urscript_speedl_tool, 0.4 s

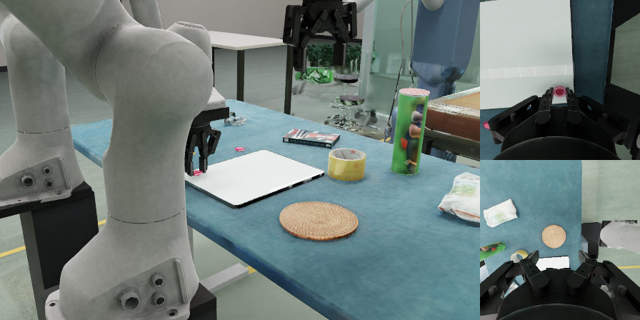R 136 130 813, 2 100 0, -81 1 -59, 85. L -105 415 1071, 0 100 0, -81 0 -58, 27. Camera 449, 0 35 94, 100 0 0

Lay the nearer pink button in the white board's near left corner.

speedl(in_tool([0.000, 0.000, 0.000, 0.00, 0.00, 0.00]), a=5) # right
rq_move(0) # right
speedl(in_tool([-0.002, 0.001, 0.001, -0.01, 0.00, -0.01]), a=5) # left
rq_move(105) # left
